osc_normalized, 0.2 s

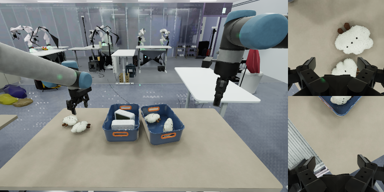R 397 -332 307, 0 0 -100, 85 -53 0, 85. L 641 364 107, 0 1 -100, -92 40 0, 85. Camera -78 -36 558, 90 0 -44, 0 -100 0

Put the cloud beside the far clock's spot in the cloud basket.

[0.000, 0.000, 0.000, 0.000, 0.000, 0.000, -0.99, -0.012, 0.027, -0.003, 0.000, 0.000, 0.000, -0.99]
